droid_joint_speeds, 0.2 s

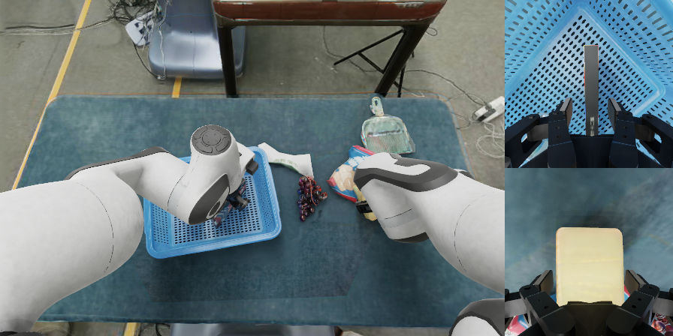R joints -10 20 1 -138 51 167 48, 515 -345 38, 26 15 -95, -49 87 0, 85. L joints 0 16 -20 -133 10 148 -39, 483 62 78, -1 0 -100, -56 -83 1, 42. Camera 234 -24 853, 41 3 -91, 4 -100 -1

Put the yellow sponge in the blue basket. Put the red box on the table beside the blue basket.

[0.00, 0.00, 0.00, 0.00, 0.00, 0.00, 0.00, 0.47, 0.00, -0.05, 0.00, -0.06, 0.01, 0.04, -0.01, 0.98]
